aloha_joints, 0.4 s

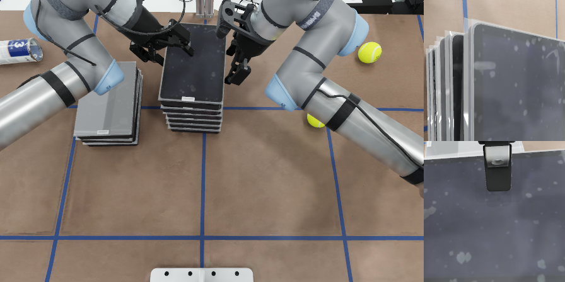R joints 50 -41 71 -63 134 -18, 631 -71 177, 4 39 -92, 99 -10 0, 88. L joints -53 -143 -59 -144 -144 -76, 639 55 204, -5 -58 -81, -6 -81 58, 88. Camera 195 -15 793, 35 -2 -94, -1 -100 2
[-0.921, -2.492, -1.037, -2.513, -2.506, -1.318, 1.00, 0.866, -0.710, 1.245, -1.095, 2.335, -0.313, 1.00]

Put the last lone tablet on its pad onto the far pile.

[-0.910, -2.499, -1.018, -2.537, -2.497, -1.323, 1.00, 0.853, -0.707, 1.231, -1.066, 2.326, -0.311, 1.00]
